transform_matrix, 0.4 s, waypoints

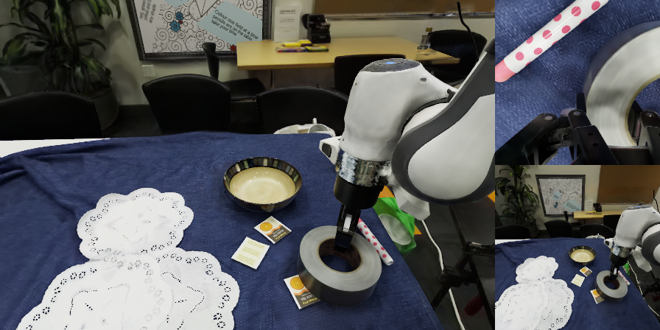R 444 -62 36, 0 0 -100, 12 99 1, 38. Camera 502 354 479, 27 -78 -56, -95 -32 -2
matrix: -0.993 0.121 0.004 0.444 0.121 0.993 0.005 -0.062 -0.004 0.005 -1.000 0.036; gripper: 0.038

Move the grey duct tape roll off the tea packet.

matrix: -0.993 0.119 -0.004 0.444 0.119 0.993 0.004 -0.063 0.005 0.003 -1.000 0.061; gripper: 0.000
